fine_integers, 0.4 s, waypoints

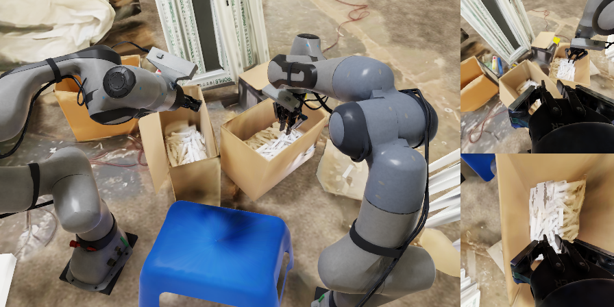R 518 -91 181, -23 5 -97, 52 85 -8, 27. L 328 172 415, 68 -17 -72, -24 -97 -1, 36. Camera -432 -172 1184, 61 18 -77, 28 -96 0
51801,-9146,18055,-8045,-27882,215,2684,32826,17178,41461,28108,-3490,11427,3606

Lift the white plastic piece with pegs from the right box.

52116,-9309,12341,-8132,-27854,151,2713,32800,17201,41440,28103,-3493,11430,3558
